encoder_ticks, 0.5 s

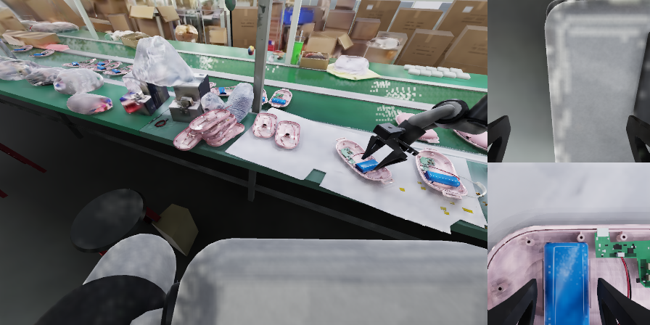R joints -53 78 -56 -88 20 -26 -80, 428 -325 35, -15 46 -87, 95 31 0, 45. L joints 48 16 0 -105 -1 52 -1, 146 200 -449, 5 2 -100, -2 -100 -2, 89. Torso joints 455. Base. Camera 61 62 413, 69 1 -72, 1 -100 0
1442,2940,1412,1043,2272,1748,1135,45,2595,2235,2051,852,2032,2639,2040,89,455,0,0,2048

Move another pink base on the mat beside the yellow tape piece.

1444,2937,1412,1047,2271,1745,1134,24,2595,2235,2051,852,2032,2639,2040,89,455,0,0,2048
